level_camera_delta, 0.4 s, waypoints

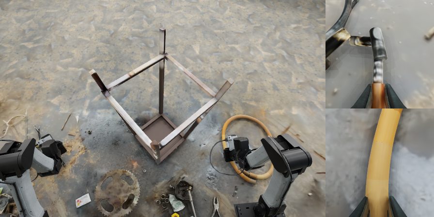R 383 1069 343, -9 86 50, 98 0 19, 20. L -586 1066 366, -48 60 64, 80 0 60, 13. Camera 1088, 2 87 50, 100 -2 0

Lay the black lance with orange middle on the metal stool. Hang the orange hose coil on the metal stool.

R500451499500500500480 L508454497500502500487
